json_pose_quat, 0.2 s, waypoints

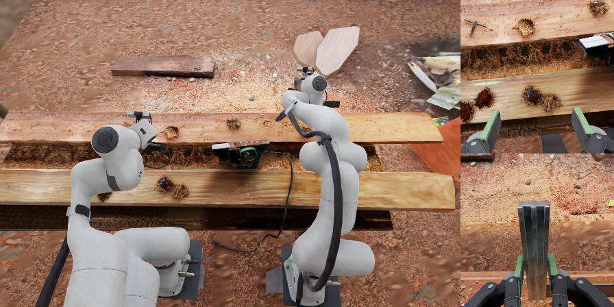R 894 -291 139, 58 7 -81, 10 -99 -2, 29. L 345 363 393, 45 0 -89, 0 -100 0, 85. Camera -125 41 1246, 48 1 -88, 6 -100 1
{"right": {"position": [0.894, -0.291, 0.139], "rotation": [0.024, -0.950, -0.045, -0.307], "gripper": 0.029}, "left": {"position": [0.345, 0.363, 0.393], "rotation": [0.002, -0.973, 0.000, -0.233], "gripper": 0.085}}

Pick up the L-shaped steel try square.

{"right": {"position": [0.892, -0.290, 0.129], "rotation": [0.023, -0.951, -0.044, -0.306], "gripper": 0.000}, "left": {"position": [0.359, 0.362, 0.391], "rotation": [0.001, -0.973, 0.001, -0.232]}}
